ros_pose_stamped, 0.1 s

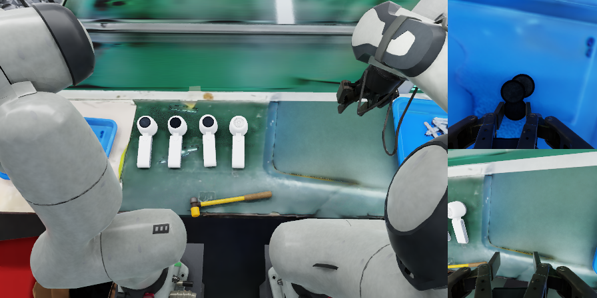R 378 -313 231, 0 17 -98, 1 -98 -17, 53. L 326 531 18, 1 0 -100, 9 -100 0, 36. Camera -99 -5 907, 47 3 -88, 2 -100 -2
right_pose: {position: {x: 0.3785, y: -0.3128, z: 0.2313}, orientation: {x: -0.996, y: -0.004, z: -0.001, w: 0.088}}
right_gripper: {position: 0.0534}
left_pose: {position: {x: 0.3261, y: 0.5314, z: 0.0183}, orientation: {x: 0.999, y: 0.043, z: 0.003, w: 0.001}}
left_gripper: {position: 0.0358}

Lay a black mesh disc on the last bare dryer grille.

right_pose: {position: {x: 0.3785, y: -0.3130, z: 0.2313}, orientation: {x: -0.996, y: -0.004, z: -0.001, w: 0.088}}
right_gripper: {position: 0.0537}
left_pose: {position: {x: 0.3257, y: 0.5290, z: 0.0389}, orientation: {x: 0.999, y: 0.041, z: 0.002, w: 0.004}}
left_gripper: {position: 0.0002}
